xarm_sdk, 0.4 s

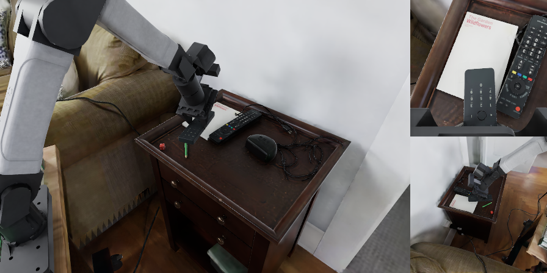R 433 198 69, 39 33 -86, 63 -78 -1, 44. Camera 187 -368 526, 33 70 -64, 89 -45 -2
arm.set_servo_cartesian([433.1, 198.0, 68.7, -179.3, -30.7, 38.7])
arm.set_gripper_position(506)

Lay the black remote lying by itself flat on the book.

arm.set_servo_cartesian([465.8, 250.2, 79.2, -180.1, -31.8, 19.6])
arm.set_gripper_position(0)
